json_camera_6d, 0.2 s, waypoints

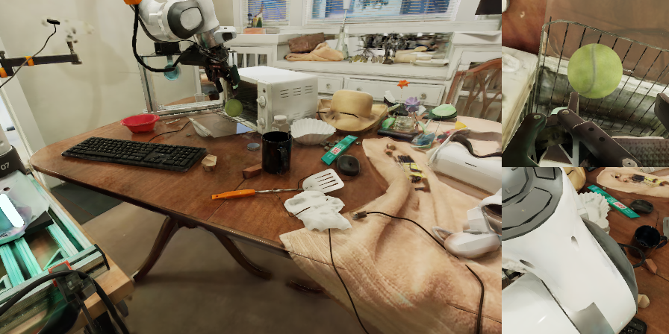R -81 -268 931, 26 72 64, -73 -29 62, 72. Camera 353, -2 -88 -47
{"arm": {"position": [-0.081, -0.268, 0.931], "rotation": [-0.631, 0.632, -0.450, -0.730, -0.287, 0.620], "gripper": 0.072}}

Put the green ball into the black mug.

{"arm": {"position": [-0.070, -0.230, 0.933], "rotation": [-0.622, 0.620, -0.479, -0.750, -0.295, 0.592], "gripper": 0.084}}
